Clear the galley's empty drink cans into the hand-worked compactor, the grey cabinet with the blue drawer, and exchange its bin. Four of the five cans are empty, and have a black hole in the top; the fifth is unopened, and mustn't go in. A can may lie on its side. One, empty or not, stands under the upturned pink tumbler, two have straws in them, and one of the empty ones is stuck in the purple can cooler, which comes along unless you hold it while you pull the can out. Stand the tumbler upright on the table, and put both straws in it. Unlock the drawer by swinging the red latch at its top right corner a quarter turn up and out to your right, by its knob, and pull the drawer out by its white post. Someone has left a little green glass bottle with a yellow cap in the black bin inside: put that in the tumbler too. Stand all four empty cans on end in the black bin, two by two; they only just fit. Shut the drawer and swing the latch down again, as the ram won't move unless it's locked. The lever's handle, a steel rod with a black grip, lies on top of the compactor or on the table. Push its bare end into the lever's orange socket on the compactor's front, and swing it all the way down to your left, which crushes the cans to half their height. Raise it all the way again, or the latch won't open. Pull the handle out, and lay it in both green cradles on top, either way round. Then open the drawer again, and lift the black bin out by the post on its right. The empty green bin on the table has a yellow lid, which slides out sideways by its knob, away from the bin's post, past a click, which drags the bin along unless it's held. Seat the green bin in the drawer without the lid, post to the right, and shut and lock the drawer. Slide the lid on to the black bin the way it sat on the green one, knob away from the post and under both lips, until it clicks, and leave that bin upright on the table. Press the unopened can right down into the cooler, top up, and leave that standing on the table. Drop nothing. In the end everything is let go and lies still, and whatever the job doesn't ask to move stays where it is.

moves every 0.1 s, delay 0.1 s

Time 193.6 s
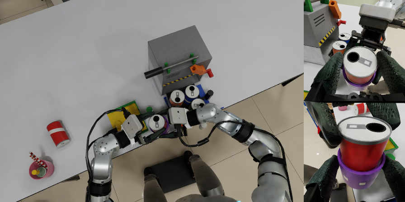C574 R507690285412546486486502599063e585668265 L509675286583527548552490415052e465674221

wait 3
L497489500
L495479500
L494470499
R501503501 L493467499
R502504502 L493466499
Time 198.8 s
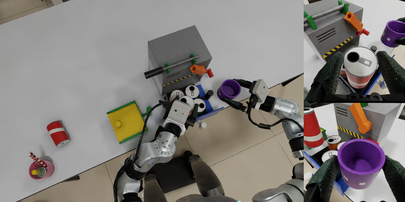C574 R565679315417530547549499587063e611660247 L530670301540541582590496457052e484673241

R504502505 L505500504
R503502502 L505499501
R502501501 L504498500
R502501501 L504497500
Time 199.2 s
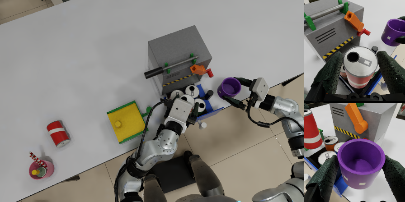C574 R566679316418530549551499586063e610660248 L531671302539542582591497458052e485672241

R502501500 L504498500
R502501500 L504498500
L502498500
L501498500
L501498500
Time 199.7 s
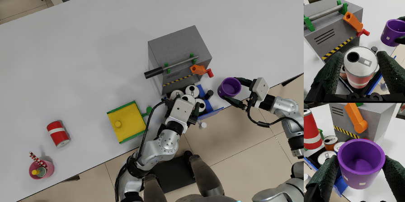C574 R566679316418531549551500586063e610660248 L531671302539542582591498458052e485672241

hold
hold
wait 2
L502507499500496501490
L503515499500493502490
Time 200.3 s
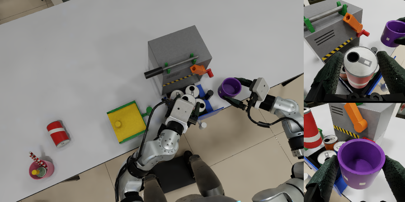C574 R566679316419531549552500586063e610660247 L532670302539541582591498458052e485673241

L502520500500494502490
L499520503500496501490
L499519503
L500520502
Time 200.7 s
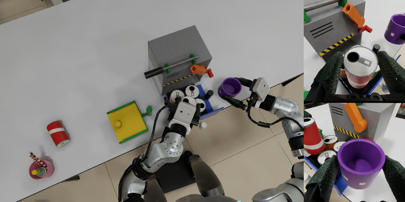C574 R566679316419531549552500586063e610660247 L533676302534541584593500463052e487676239

L499522502
L499522501
L499522501
L499521500
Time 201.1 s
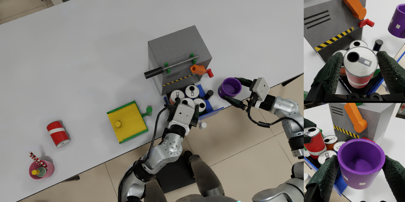C574 R566679316419531549552500586063e610660247 L533683303534541585593500463052e486679237

L499516500
L499514500
L499513500
L499513499
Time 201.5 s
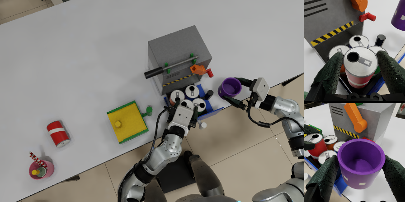C574 R566679316419531549552500586063e610660247 L533687303534541585593500463052e486680235

L499512499
L499512499
L498512499
L498510499
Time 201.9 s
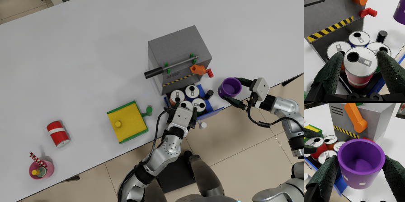C574 R566679316419531549552500586063e610660247 L533691303534541585593500463052e486681233

L498507500
L499505500
L498504499
L499504499
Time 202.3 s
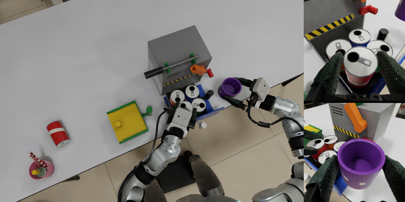C574 R566679316419531549552500586063e610660247 L533692303534541585593500463052e485682233

L499503499
L499503499
L499503499
L499502499
hold
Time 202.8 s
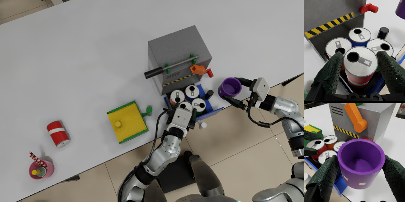C574 R566679316419531549552500586063e610660247 L533693303534542584593499463052e485682233

hold
hold
hold
L500500500501501500514
L501499500501501500506
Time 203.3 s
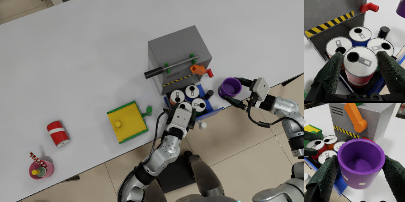C574 R566679316419531549552500586063e610660247 L532693303533542585593500463052e485682232

L501499500
hold
hold
hold
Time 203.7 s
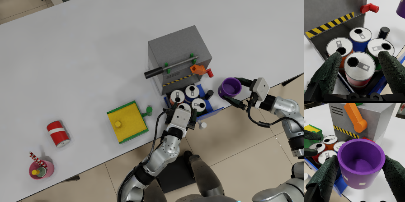C574 R566679316419531549552500586063e610660247 L532693303534541585593500463058e485682232

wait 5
L494487485
L488474470
L477478469499496500500
L469490476498494500500
L475499487498494500500
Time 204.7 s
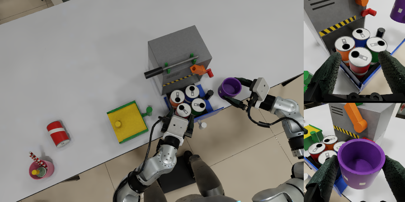C574 R566679316419531549552500586063e610660247 L527687295531541586594501465058e481683229

L474502491498493500500
L469506492498492500500
L460509491497490501500
L473505494498493500500
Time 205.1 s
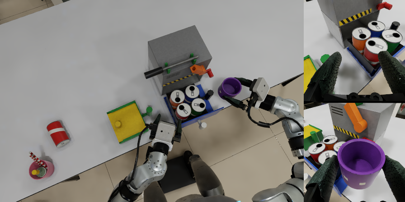C574 R566679316419531549552500586063e610660247 L515688291522544587597502475058e477684223

L474504494499493499500
L468506492498491499500
L461508491498490500500
L475503495499493499500
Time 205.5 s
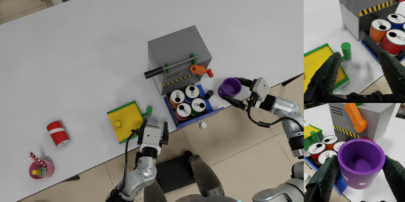C574 R566679316419531549552500586063e610660247 L504690288513546588599502485058e473683216

L474504495499493499500
L468506493499491500500
L460509491498490500500
L473503495499493500500
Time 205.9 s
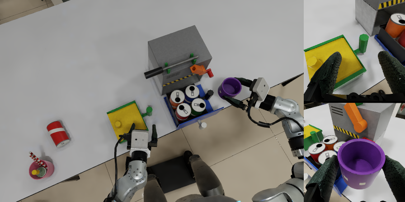C574 R566679316419531549552500586063e610660247 L494693286505548588600502493058e469682209

L471503496499492500500
L466507493498491500500
L457511491497488500500
L469505495499491501500
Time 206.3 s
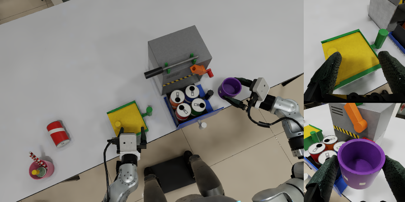C574 R566679316419531549552500586063e610660247 L484695283497549587600502502058e467681204

L468505495499491501500
L463507493498491501500
L454509490498488501500
L468505494499491501500
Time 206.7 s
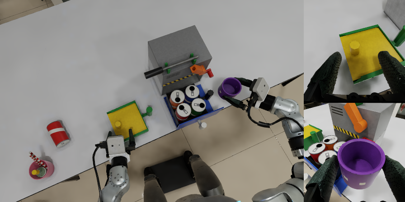C574 R566679316419531549552500586063e610660247 L473697281488551585599503512058e466679199

L467505494499491501500
L462507492498490501500
L454509489497488502500
L467505493498491501500
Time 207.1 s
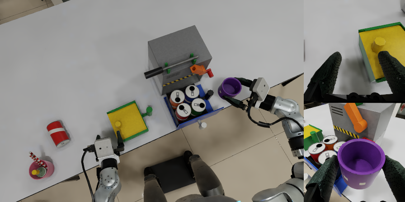C574 R566679316419531549552500586063e610660247 L462699279480552583598503522058e465677196

L466505492499491501500
L461507490498490501500
L453508488498488502500
L466505492498491502500
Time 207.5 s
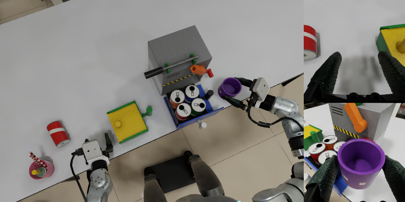C574 R566679316419531549552500586063e610660247 L452701277472554580595504531058e465676194

L466505491498491502500
L461506489498490502500
L455506488498488502500
L465503491498491502500
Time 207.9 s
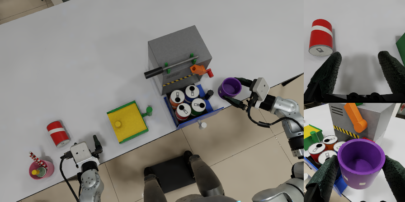C574 R566679316419531549552500586063e610660247 L441704274464555575592505540058e464676194

L470502492498492502500
L472502492499493502500
L472502491499493502500
L475501492499494502500
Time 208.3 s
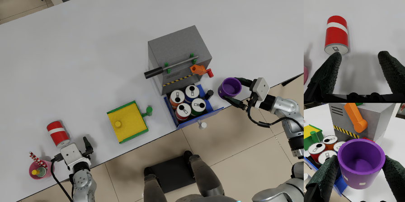C574 R566679316419531549552500586063e610660247 L433706272458556571588507547058e464675195

L478499493499495502500
L481499494499495502500
L483499494499495502500
L484499494499496502500
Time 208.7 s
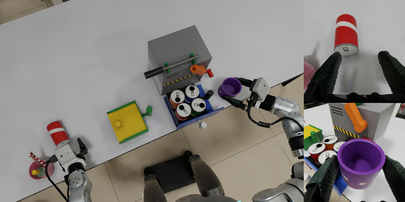C574 R566679316419531549552500586063e610660247 L428707271455557569586507550058e463675196

L485500494499496501500
L485500494499496501500
L488499495499497502500
L491499496
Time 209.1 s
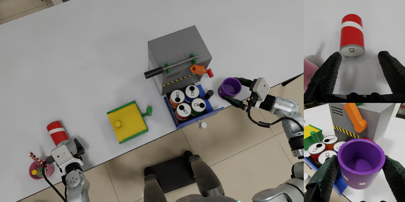C574 R566679316419531549552500586063e610660247 L425707271453557567585508553058e463675197

L493498496
L493498496
L493497497
L493498496
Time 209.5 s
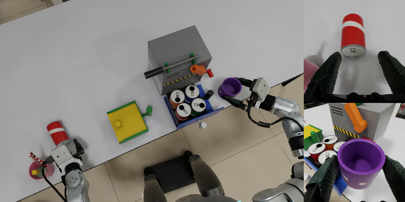C574 R566679316419531549552500586063e610660247 L424708271452557567585509553058e463675197

L494498497
L496498498
L497500498
hold
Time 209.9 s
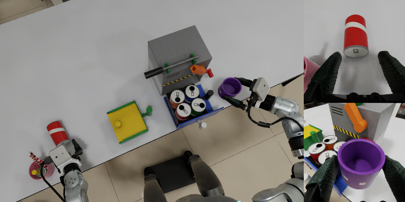C574 R566679316419531549552500586063e610660247 L423707270451557567584509553058e463674197

hold
hold
hold
L494507505501500499513
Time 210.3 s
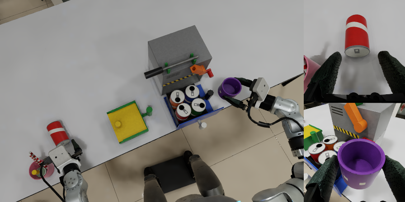C574 R566679316419531549552500586063e610660247 L423707270451557566584509554058e463674197

L490512509501499499513
L489516509500499499507
L492515508
L494513508
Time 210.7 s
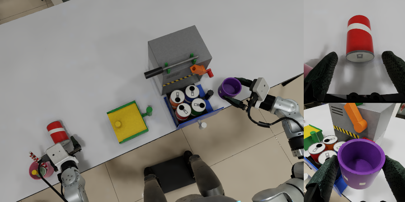C574 R566679316419531549552500586063e610660247 L419710272451556567583508555070e463675201

L496510509
L498509508
L498508507
L499507507
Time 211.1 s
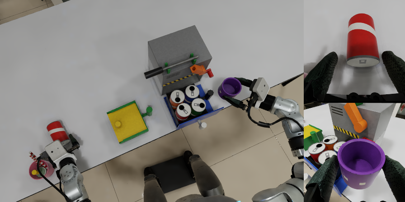C574 R566679316419531549552500586063e610660247 L417713275450556566583508555070e463676205

L499506507
L500505507
L501504506
L503502505
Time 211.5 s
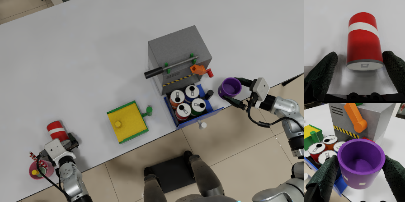C574 R566679316419531549552500586063e610660247 L415715276450557566583508555070e463676208

L504501504
L504500504
L504500505
L504500505
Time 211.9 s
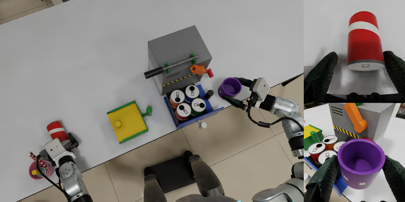C574 R566679316419531549552500586063e610660247 L415715276451557566583508555070e463676208

L503500503
hold
hold
hold
L501500501500500500460
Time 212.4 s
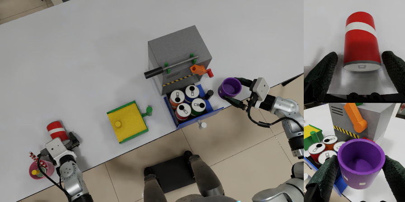C574 R566679316419531549552500586063e610660247 L416715277451557566584508554070e463676209

L500500501500500500460
L500499501500500500460
L500499500500500500460
L500499500500500500460
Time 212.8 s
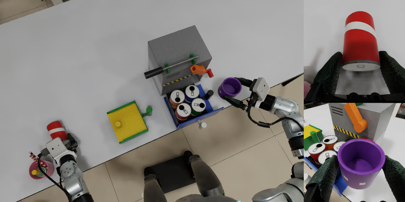C574 R566679316419531549552500586063e610660247 L416715277451557566584508554053e463676209

L500499500500500500460
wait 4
L499488500
L499477500
L499469500
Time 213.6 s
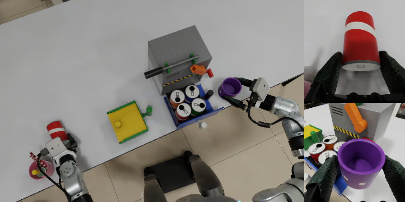C574 R566679316419531549552500586063e610660247 L416713277451558566584509554053e463675208

L500467501
L501479500
L501490500
L499495501
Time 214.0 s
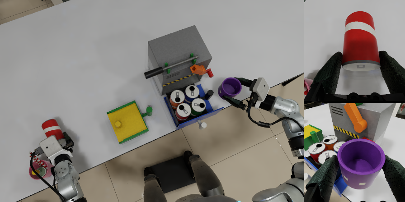C574 R566679316419531549552500586063e610660247 L416705277452558566584509554053e461672207

L497497500
L497497500
L498498500
L498498500
L498498500
hold
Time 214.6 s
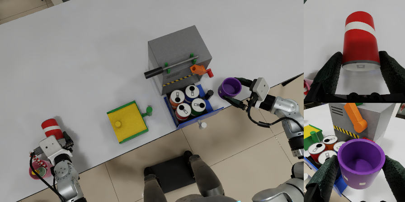C574 R566679316419531549552500586063e610660247 L416704277451557566584509554053e461672207

hold
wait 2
R495497499507504497490
R489494498513508494490
R483489497518509493490
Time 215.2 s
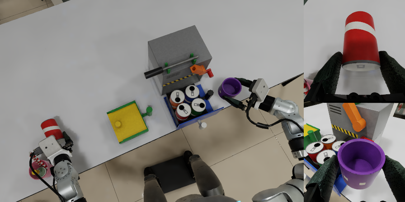C574 R566680316422531553555496583063e611660246 L416704277451557566584509554053e461672206

R482485498520510493490
R483486498519510493490 L514494506500506497490
R484487497518509493490 L527489512500512494490
R488492498513507494490 L528489512500513494490
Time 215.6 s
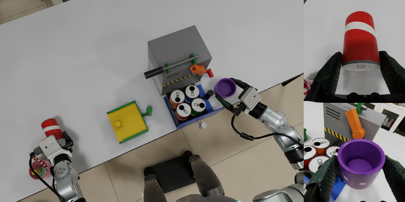C574 R561676316432524569563473572063e612662241 L418703278454558567585508552053e460671206

R489495497512507494490 L531490513500514493490
R489495497514508493490 L534490513499515493490
R490496496512506494490 L531492512499513493490
R489496496512507494490 L532491511499514493490
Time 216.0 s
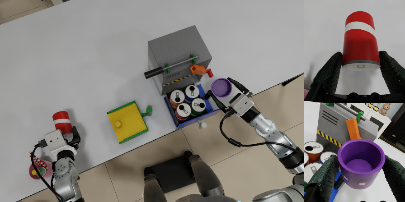C574 R557673315440517578567458561063e611663241 L428698283470560574593500537053e459668207

R488493496514508494490 L535490511498515492490
R488494496512506495490 L531491509499513494490
R489494496513507495490 L533493509498514493490
R488493496514508494490 L535490510498515492490
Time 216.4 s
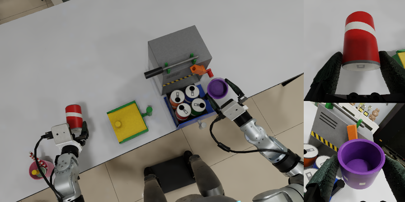C574 R554671314449509585569445547063e610666241 L438693287487561578597493522053e458666209

R488494496512506495490 L530491509499513493490
R488494495512507494490 L530493507498513493490
R488494495514508494490 L534492507498515493490
R488494495513506495490 L530492507498513493490
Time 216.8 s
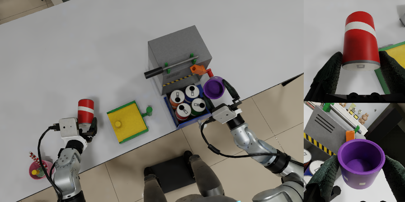C574 R551669314457499590569435532063e606669243 L448688290504562579599487505053e458663212

R489494495513507494490 L531493506498513493490
R487492495515508494490 L535490507498515492490
R488493495513506495490 L531491506498513493490
R489494494513506495490 L531492505498513494490
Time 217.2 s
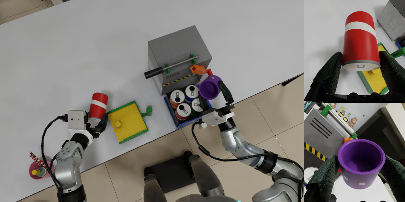C574 R547666313465487593567427515063e601673246 L459682294522560577597479488053e458660217

R489493494514508494490 L534490505498515494490
R488493494513506495490 L532490505498514494490
R488493494514507494490 L532490503498514494490
R487492494515507494490 L534490502497514494490
